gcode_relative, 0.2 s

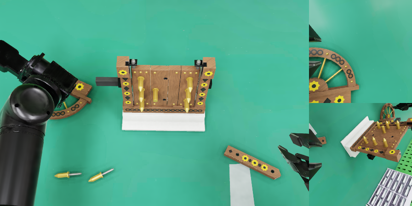R 423 -204 185, 68 45 -58, 65 -73 21, 27. L 587 352 57, 22 44 -87, 89 -45 0, 32. Camera 140 55 832, 50 0 -86, 1 -100 0

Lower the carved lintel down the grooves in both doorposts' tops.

T1 G91 G1 X0.0 Y0.0 Z0.0 A0.0 B0.0 C0.0 S28.0
T2 G91 G1 X-0.2 Y0.2 Z-0.8 A0.1 B0.1 C-0.1 S31.3
